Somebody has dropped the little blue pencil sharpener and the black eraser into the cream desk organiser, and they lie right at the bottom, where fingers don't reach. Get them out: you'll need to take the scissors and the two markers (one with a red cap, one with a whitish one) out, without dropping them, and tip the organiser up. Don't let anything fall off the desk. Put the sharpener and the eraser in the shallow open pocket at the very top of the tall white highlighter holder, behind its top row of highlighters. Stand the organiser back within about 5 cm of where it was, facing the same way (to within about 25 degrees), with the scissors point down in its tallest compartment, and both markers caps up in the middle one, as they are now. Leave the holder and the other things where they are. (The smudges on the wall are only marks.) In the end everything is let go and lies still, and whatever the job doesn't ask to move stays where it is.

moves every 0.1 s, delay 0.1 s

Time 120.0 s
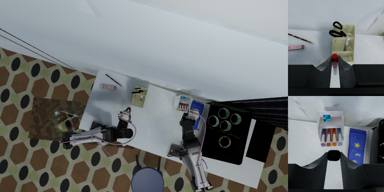C587 R566802243517564575598499479027 L475813252528531591596494473013

L497493501503498499500
L497494501502498499500
L498495500
L499496500
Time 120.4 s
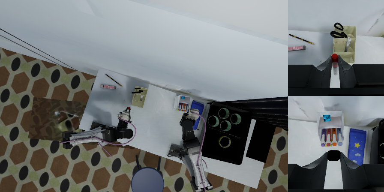C587 R566802243517563575598499479027 L475813253527529592596494474013

L500496500
L500497500
L500497500
L500497500
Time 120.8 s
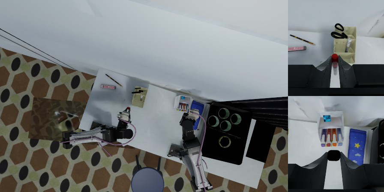C587 R567802243517563576598499479027 L474812253526528592597495474013

L501497500
L501497500
L501497500
L501497500
L501498500
hold
